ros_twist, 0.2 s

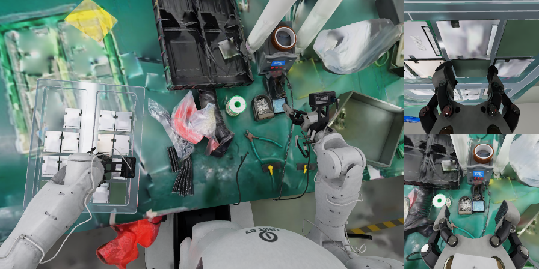R 459 -248 203, 81 13 -57, 15 -99 -1, 109. L 248 414 18, 0 0 -100, -100 6 0, 72. Camera 292 199 970, 8 -15 -99, -2 -99 15

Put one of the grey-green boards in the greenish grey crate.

right_twist: {linear: {x: -0.053, y: 0.044, z: 0.020}, angular: {x: 0.38, y: 0.27, z: 0.17}}
right_gripper: {position: 0.075}
left_twist: {linear: {x: 0.007, y: -0.041, z: 0.115}, angular: {x: -0.22, y: 0.01, z: -0.03}}
left_gripper: {position: 0.058}
